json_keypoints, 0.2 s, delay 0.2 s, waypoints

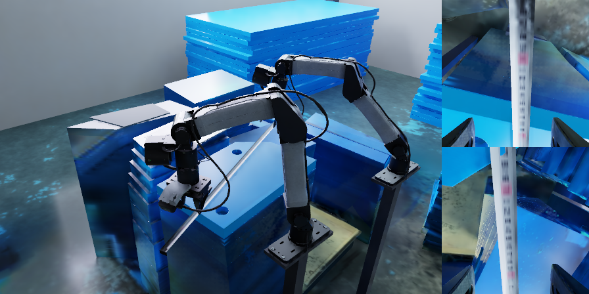R 438 -42 761, 17 8 -98, 91 38 19, 55. L 202 507 763, 0 -3 -100, 92 38 -2, 55. Camera -460 954 1401, 67 -56 -49, -64 -77 0
{"right": {"points": [417.8, -51.9, 878.8, 404.0, -56.0, 754.0, 472.0, -27.9, 768.0]}, "left": {"points": [202.6, 510.7, 882.9, 236.7, 521.3, 762.4, 167.5, 492.6, 763.6]}}

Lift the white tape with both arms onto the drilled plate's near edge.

{"right": {"points": [416.9, -50.1, 879.0, 404.3, -55.1, 754.3, 470.8, -26.6, 768.1]}, "left": {"points": [203.3, 513.5, 884.2, 236.6, 525.1, 763.7, 168.9, 496.0, 764.8]}}
